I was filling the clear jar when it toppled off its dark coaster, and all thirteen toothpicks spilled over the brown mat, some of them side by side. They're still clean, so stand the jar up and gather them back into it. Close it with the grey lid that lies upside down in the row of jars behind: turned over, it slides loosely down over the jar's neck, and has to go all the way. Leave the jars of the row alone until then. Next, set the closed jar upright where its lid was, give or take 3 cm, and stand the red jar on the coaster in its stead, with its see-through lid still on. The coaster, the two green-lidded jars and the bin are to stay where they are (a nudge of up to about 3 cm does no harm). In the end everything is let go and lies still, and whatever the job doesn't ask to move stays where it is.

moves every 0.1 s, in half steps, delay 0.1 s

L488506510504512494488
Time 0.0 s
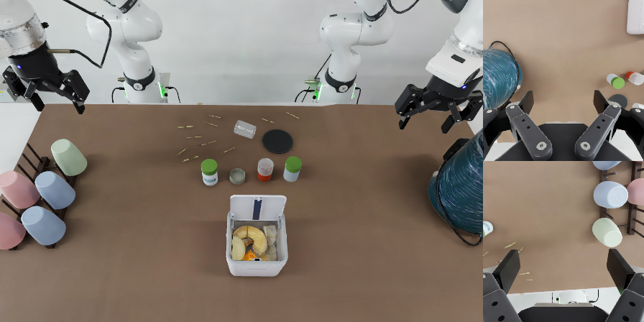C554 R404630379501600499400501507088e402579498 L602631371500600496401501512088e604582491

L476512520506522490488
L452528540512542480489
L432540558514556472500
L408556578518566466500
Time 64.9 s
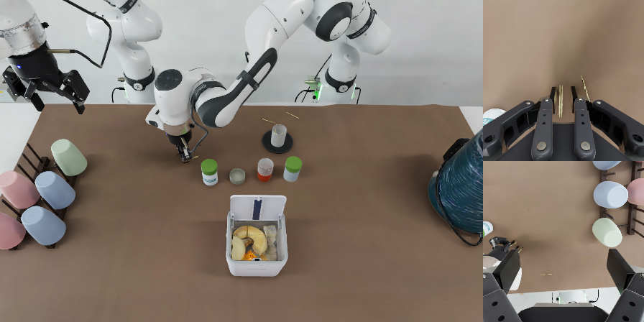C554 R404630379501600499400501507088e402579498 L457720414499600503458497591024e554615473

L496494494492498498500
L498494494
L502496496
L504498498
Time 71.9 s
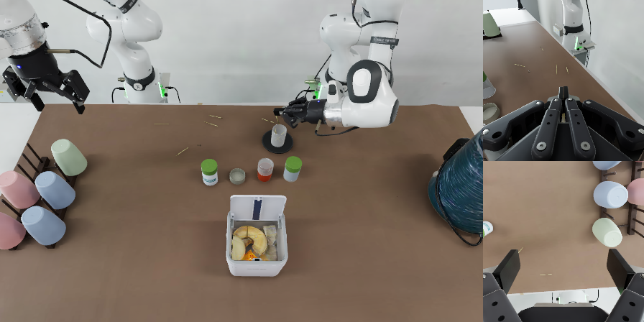C554 R404630379501600499400501507088e402579498 L531687438418542539543500590003e602579502

L528586486
L522564488
L516542488
L512520488498500498514
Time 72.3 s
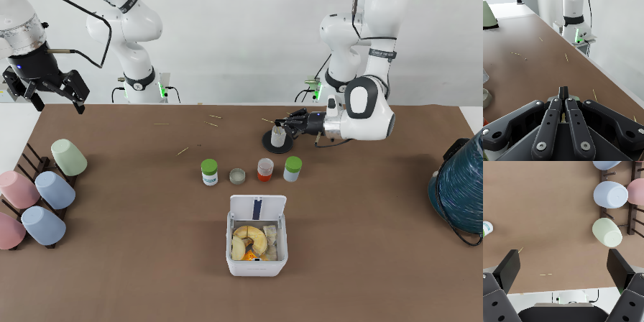C554 R404630379501600499400501507088e402579498 L534698438418541539543499590003e602582493

L510508490498500498509
L508492492498500498509
L506482496
L474468516498498496506
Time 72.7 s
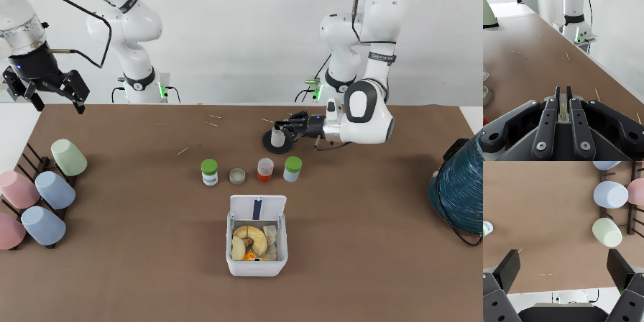C554 R404630379501600499400501507088e402579498 L533699437418541539543500590012e601582490

L440456536498498494506
L398462561492496478505
L374476581486494460500
L364496595478490438500
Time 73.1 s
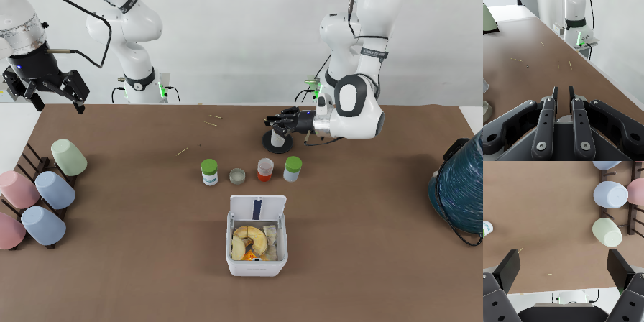C554 R404630379501600499400501507088e402579498 L520696441420545539543499590018e598581498

L368506599470488426500
L380512589466486422500
L394516577466486426500
L416524556468488432500
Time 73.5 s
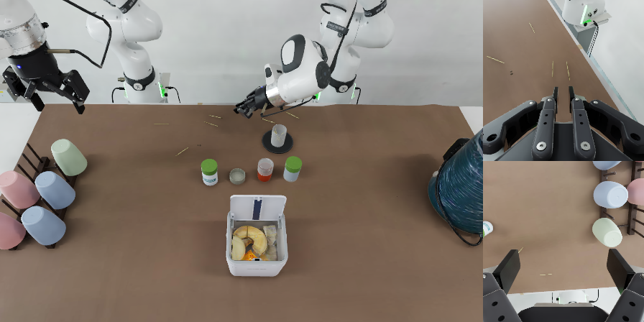C554 R404630379501600499400501507088e402579498 L496699457443577528539495592018e593579512

L424524534472488440500
L434526516476488448500
L436530506480490456500
L442534502482490462500
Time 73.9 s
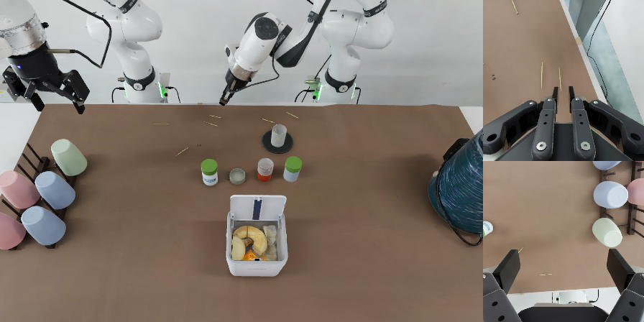C554 R404630379501600499400501507088e402579498 L486702466470595514534497594018e589580513

L446534498484492464500
L448540500484492462500
L452546504486492460500
L462548498488492468500
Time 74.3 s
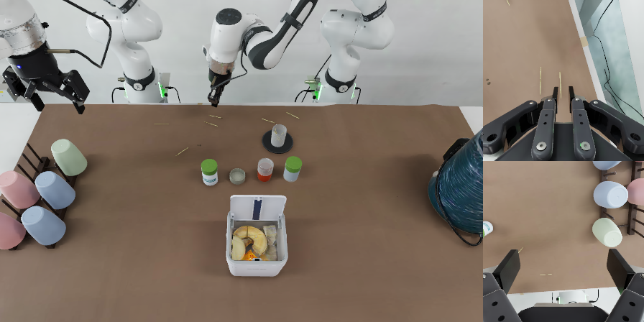C554 R404630379501600499400501507088e402579498 L480707468488599505531499595018e583582503

L472548490492492478500
L486540480494494488500
L498530474494496492500
L504518472492496496500
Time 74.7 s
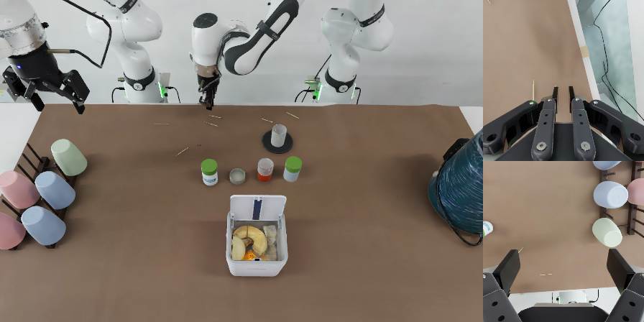C554 R404630379501600499400501507088e402579498 L475715471498600504529496596018e576588492

L504508474490496496500
L502506476490498498500
L500504478490498498500
L500508478490498500500
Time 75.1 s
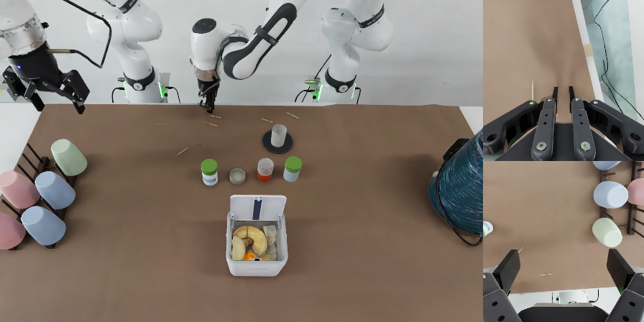C554 R404630379501600499400501507088e402579498 L476717470500600505529496596018e575589490

L498510478490496500500
L498510478492496500500
L498508478492498500500
L498504478492498500500
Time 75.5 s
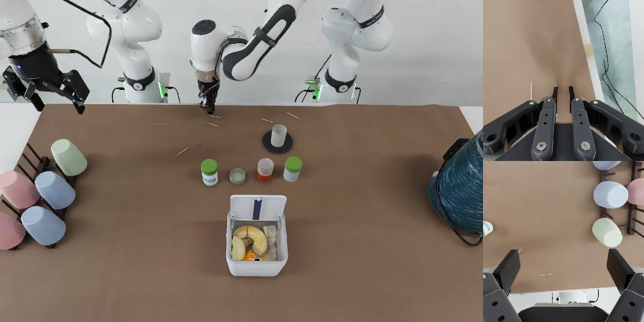C554 R404630379501600499400501507088e402579498 L476719470501600505528495596018e574589490

L496500476490498502500
L496498476490498502500
L496498476490498502500
L496498478490498500500
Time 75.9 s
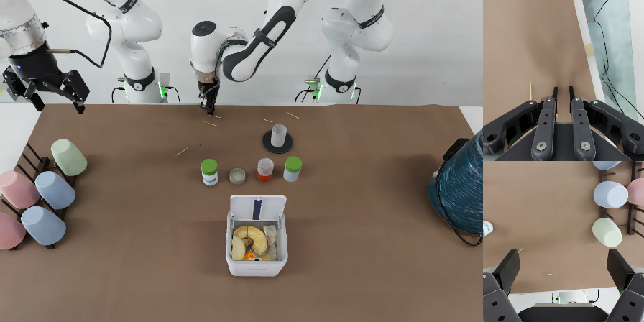C554 R404630379501600499400501507088e402579498 L476719470500600504528496596018e574590489

L498498482494498500500
L498498490
L498498494
hold
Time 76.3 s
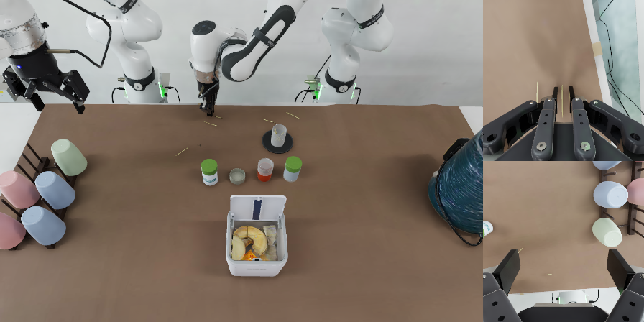C554 R404630379501600499400501507088e402579498 L476719467500600501528499596018e574590489

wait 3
L500504500
L500508500
L500512500
L498514502
L498514502
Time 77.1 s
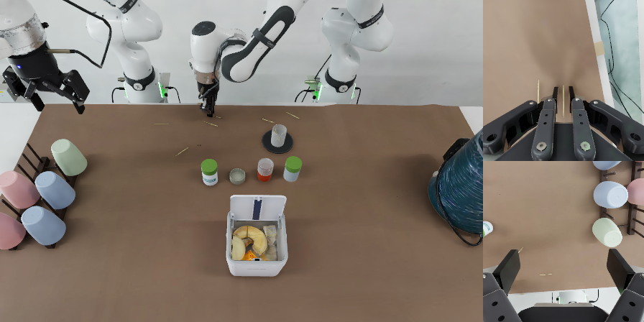C554 R404630379501600499400501507088e402579498 L476720467500600501528499596018e574590489

L498512502
L498512500
L498512500
L500514500
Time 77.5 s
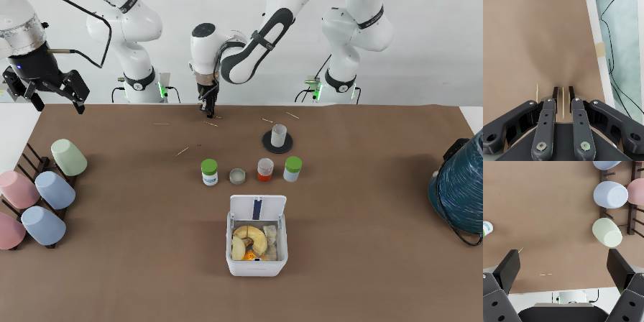C554 R404630379501600499400501507088e402579498 L476721467500600501528499596018e573591488

L500516500
L502518500
L502518502
L502520502502500500482
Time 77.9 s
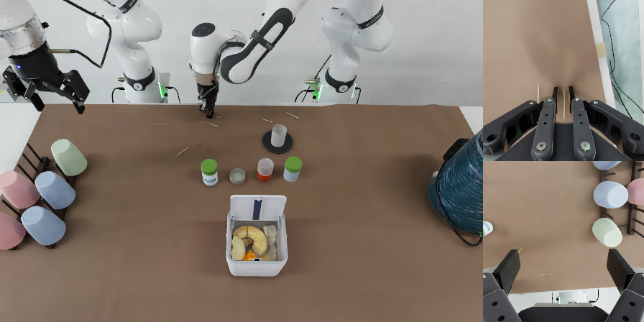C554 R404630379501600499400501507088e402579498 L475721467500600500528500596018e573591488

L502520502502500500482
L502510502502500500483
L504500502
L508470502502500502500
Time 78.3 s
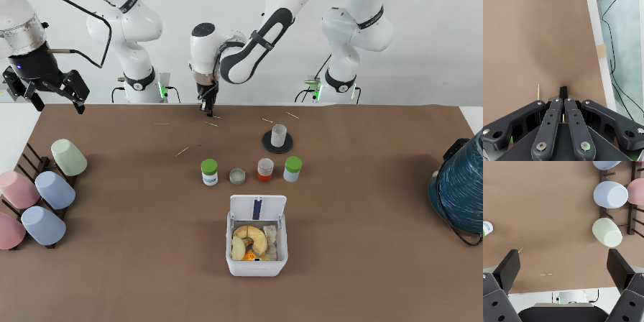C554 R404630379501600499400501507088e402579498 L475721467500600500528500596001e574590489

L508448500504500504500
L520414496508502516499
L536388490512504528499
L562386478512506534499
L588398466508506536499
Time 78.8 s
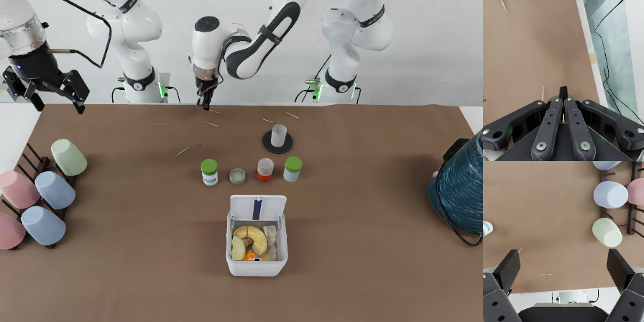C554 R404630379501600499400501507088e402579498 L472711467490599508528495596001e578587493

L606418463504506534499
L610428463502504534499
L624428457504504538499
L636424451508504544499
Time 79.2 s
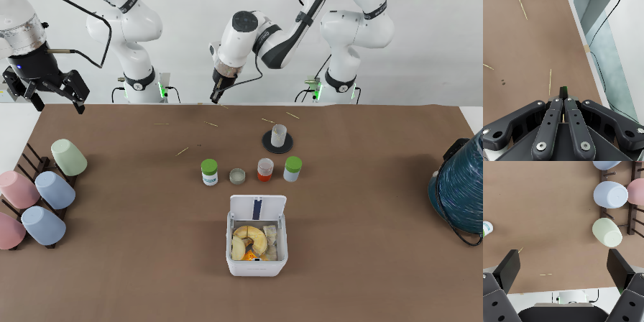C554 R404630379501600499400501507088e402579498 L482697461470594516532494595001e588580510

L652420443510506550499
L656418441512506554499
L656426445516508560499
L650436447518508564499
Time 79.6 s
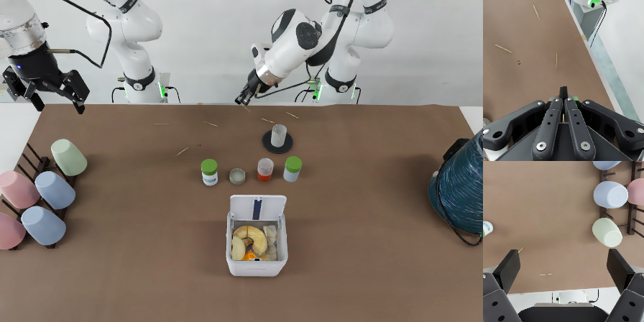C554 R404630379501600499400501507088e402579498 L504686450450583524535495593001e597578522

L634460449520508570499
L618478451522506574499
L580502460520506566499
L548522466516504558499
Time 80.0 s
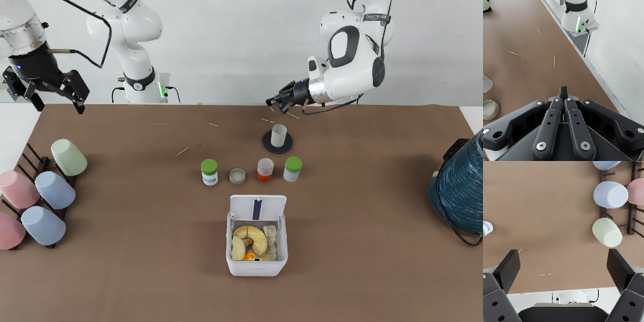C554 R404630379501600499400501507088e402579498 L530680441426557536541496591001e602578516

L512520476510502540499
L490506482504500526499
L482490486498500518499
L482476490496498514499
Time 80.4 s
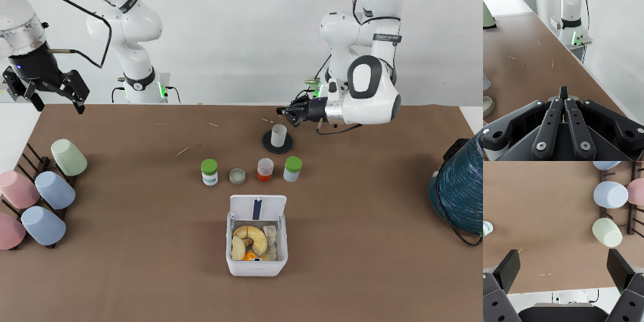C554 R404630379501600499400501507088e402579498 L533686439421546540543495590001e602579505

L484474494494498514499
L484476498496498514499
L490482500496498510499
L496490500498498506499
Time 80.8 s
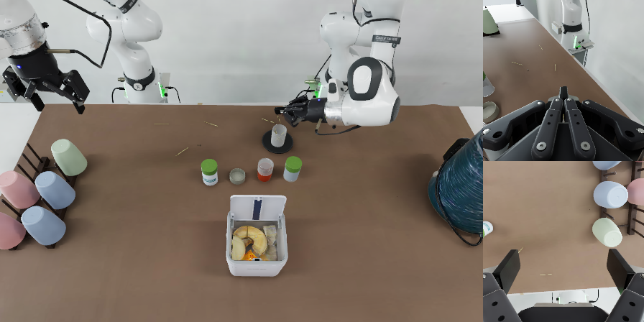C554 R404630379501600499400501507088e402579498 L531683438419543540543498590001e602579504

L500494502
L502496502
L502498504
L502500504
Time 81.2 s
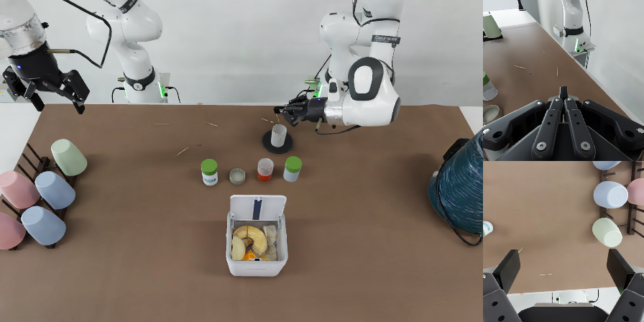C554 R404630379501600499400501507088e402579498 L531682438418542539543500590001e602579504

L502500506
L502500506
L502500504
hold
hold
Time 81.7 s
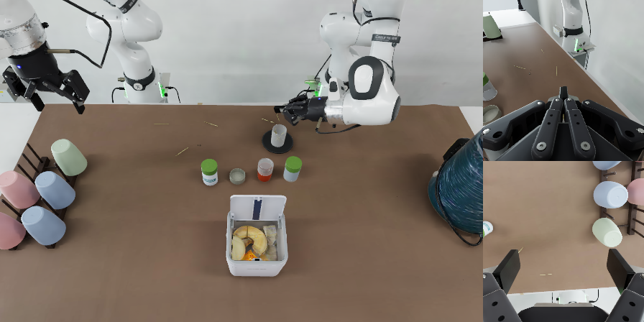C554 R404630379501600499400501507088e402579498 L531682438418542539543500590001e602579504

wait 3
L504516496
L508532494
L514558490
L518582486
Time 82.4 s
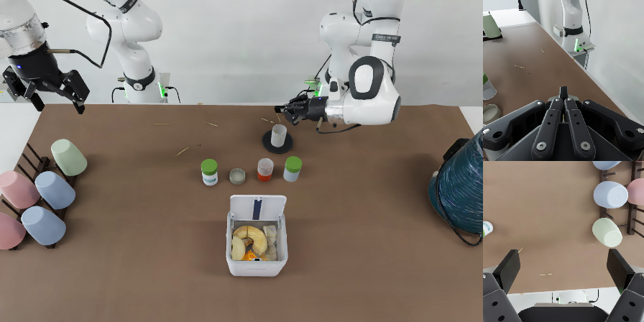C554 R404630379501600499400501507088e402579498 L532684439418542538542500591001e602579503

L518594484
L518598482
L510578482
L504556482
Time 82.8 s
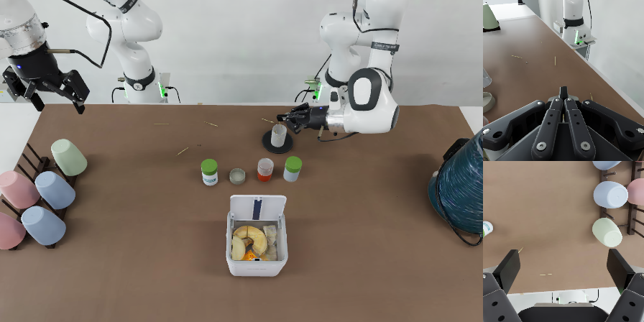C554 R404630379501600499400501507088e402579498 L535695439418542538542500591001e602580497

L500534482500502500514
L498520480498502500511
L498504482498500498510
L498494484496500496500
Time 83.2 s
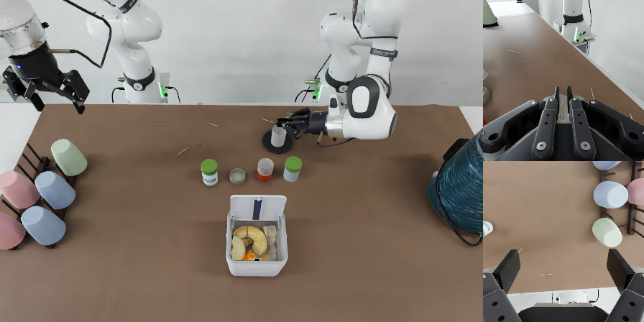C554 R404630379501600499400501507088e402579498 L535698439418542539542499591013e602581494

L494482496490500478506
L490470508482500460506
L482474538474500438506
L476480568466500422500
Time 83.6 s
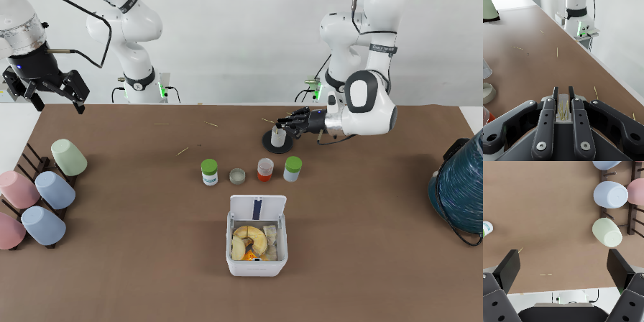C554 R404630379501600499400501507088e402579498 L534696437423554535541499591018e601580504

L474498594460498412500
L475514608456498408500
L479534604456498408500
L482546594456498412500
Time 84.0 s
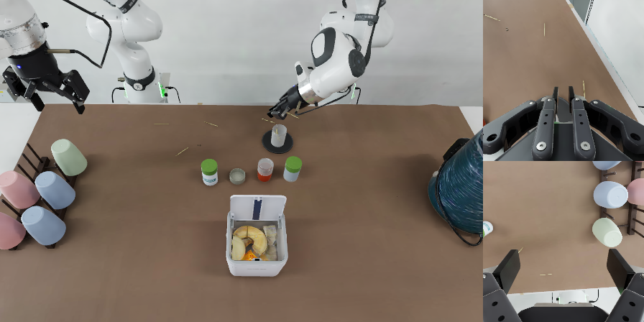C554 R404630379501600499400501507088e402579498 L528698452457588522540496592018e600579528

L484560572458498422500
L482570554462498430500
L484566530474500452500
L486560510486502472500
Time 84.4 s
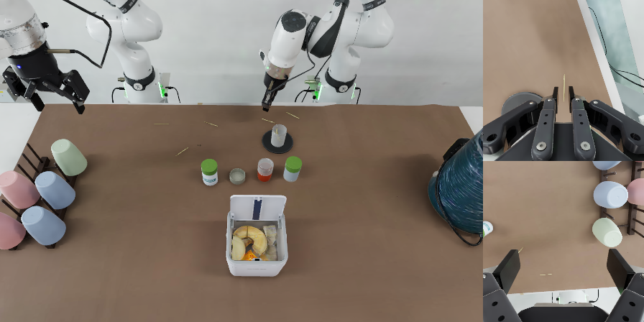C554 R404630379501600499400501507088e402579498 L527708465495600503536499593018e597581540

L486548494496502490500
L486538488
L484530492
L480522494
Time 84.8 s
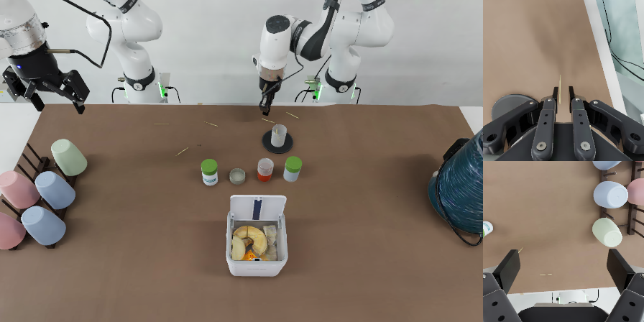C554 R404630379501600499400501507088e402579498 L528714464499600501536499593018e593581538

L478518498
L478516498
L478514498
L480516496
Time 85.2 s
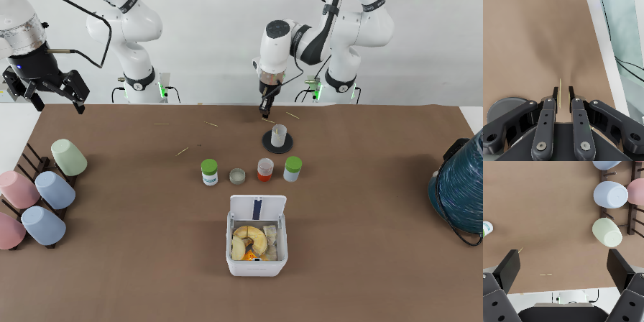C554 R404630379501600499400501507088e402579498 L528716464499600501536499593018e592580534

L480514496
L480512496
L478508498
L478506498
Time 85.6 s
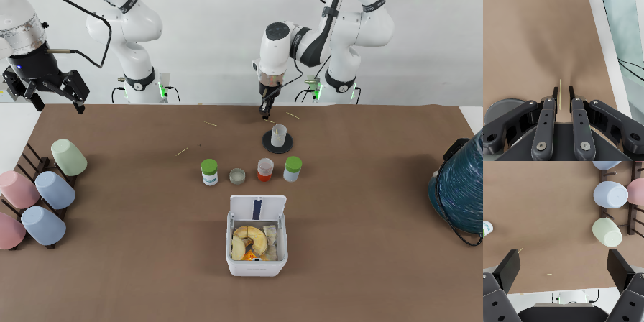C554 R404630379501600499400501507088e402579498 L528718464500600501536499593018e592580533

L478504498
L478502498
L480502498
L480500500
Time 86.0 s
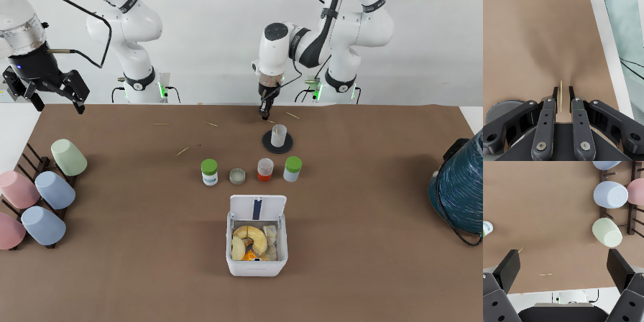C554 R404630379501600499400501507088e402579498 L527718464500600500537500593018e591580531

L486498500
L492498500
hold
hold
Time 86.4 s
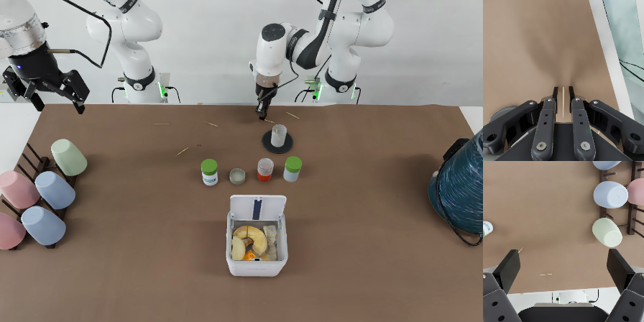C554 R404630379501600499400501507088e402579498 L525719464499600501537499593018e591579529

L504498498
L504498498
L504498498
L504498498
L504498498
L504498500
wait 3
L502502502
L502508502
L502510502
L502514502
L502518502
L500520502
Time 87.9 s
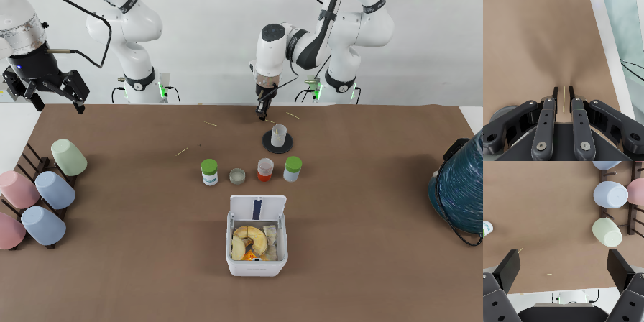C554 R404630379501600499400501507088e402579498 L526719464500600501537499593018e591579528

L498522502
L496524504
L496524504
L496522502
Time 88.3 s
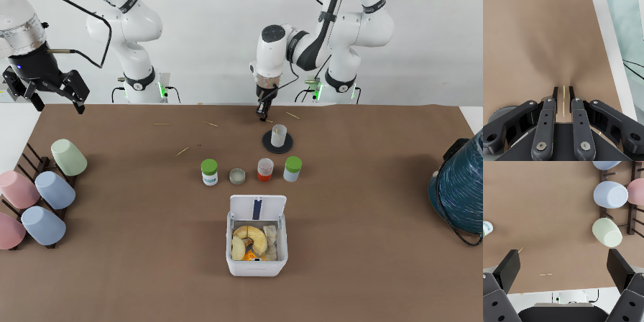C554 R404630379501600499400501507088e402579498 L526720464500600500537500593018e591579527

L496520502
L496518502
L496516502500500500482
L496518504500500500482
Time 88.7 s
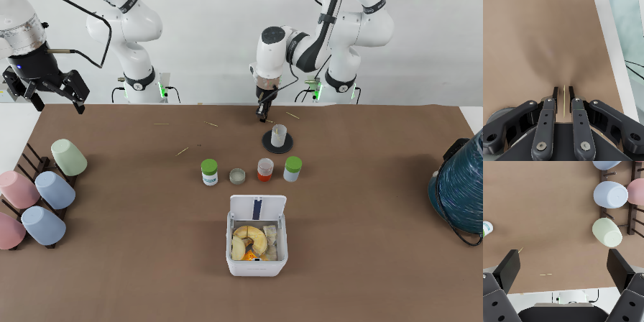C554 R404630379501600499400501507088e402579498 L526721463500600500537500593017e590579526

L496510504502500500483
L498502504
L498476504504500504500
L498450504504500506500
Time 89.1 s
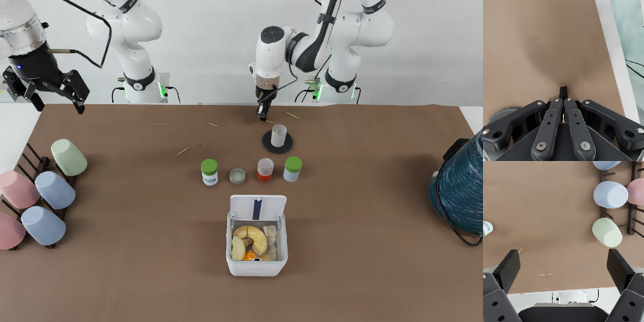C554 R404630379501600499400501507088e402579498 L526721463501600500537500593001e591579527

L498412498510502520499
L496380492514504534499
L500356476520506556499
L506342462526506570499
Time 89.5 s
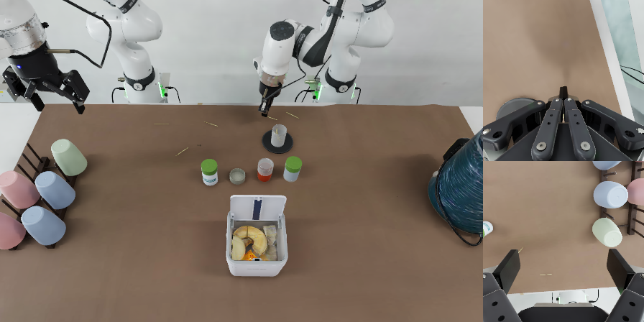C554 R404630379501600499400501507088e402579498 L526711461491599506537497593001e595579532

L508350448530506578499
L508364440530506582499
L502392432532506582499
L496414428532506582499
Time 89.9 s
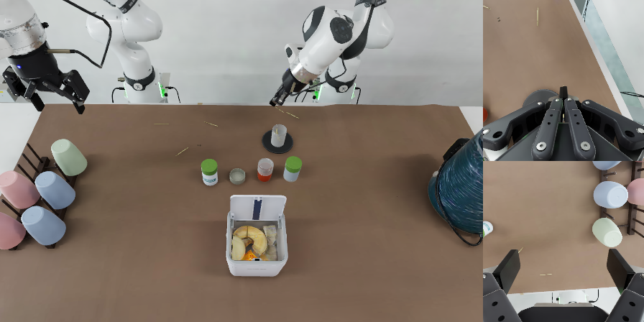C554 R404630379501600499400501507088e402579498 L531689452457588520539498592001e605579536

L492450426534506582499
L490482422534506584499
L486514432528504568499
L486534440522502554499
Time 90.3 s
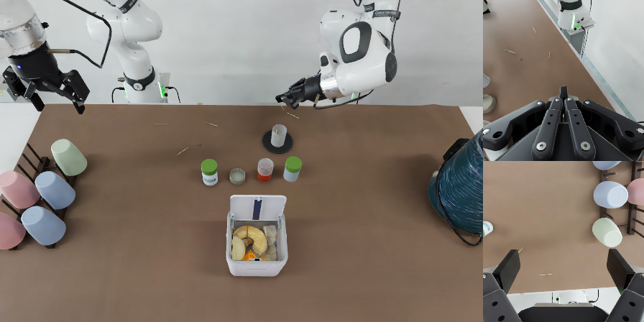C554 R404630379501600499400501507088e402579498 L533679444425556535542499591001e607578521

L480528456512502534499
L478512468506500522499
L478494476500498514499
L482484482498498512499
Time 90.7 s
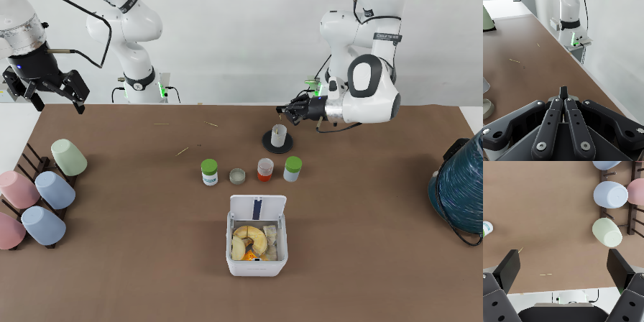C554 R404630379501600499400501507088e402579498 L533685440421546540544497590001e604578506

L484484486496496510499
L486486488498496510499
L490492492498498508499
L494496496
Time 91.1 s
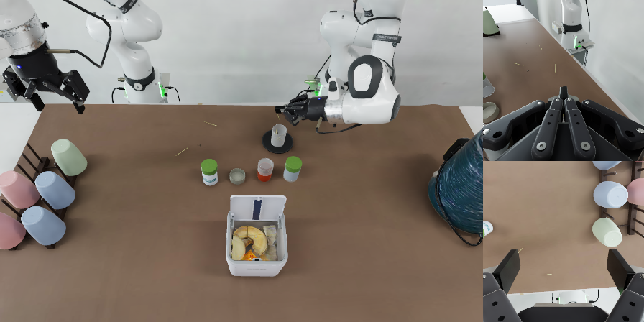C554 R404630379501600499400501507088e402579498 L531683439419543539543499590001e604579505

L496500496
hold
L498504498
L500504500
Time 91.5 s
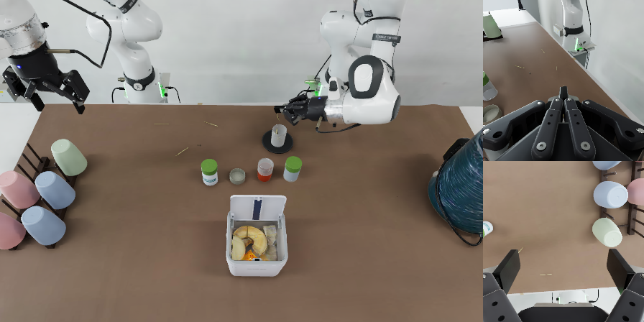C554 R404630379501600499400501507088e402579498 L531682438418542538543500590001e604579505

L500504500
hold
hold
hold
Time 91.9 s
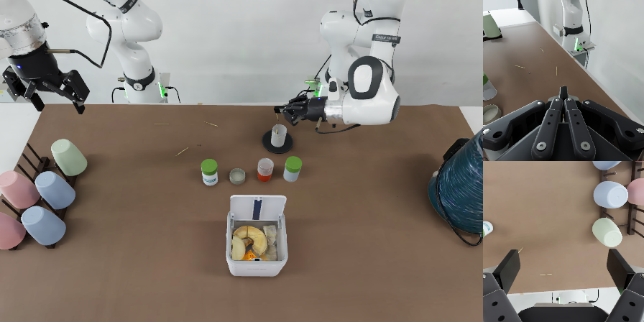C554 R404630379501600499400501507088e402579498 L531683439418542539543500590001e603579504

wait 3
L504514498
L508530496
L516556492
L520578490
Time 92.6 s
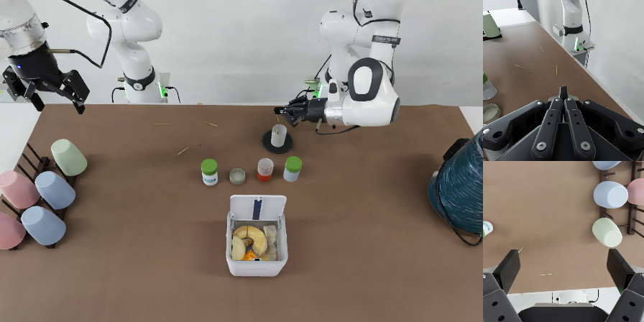C554 R404630379501600499400501507088e402579498 L532685438418542539543500590001e603579501

L522586486
L520586486
L512564486
L506544488
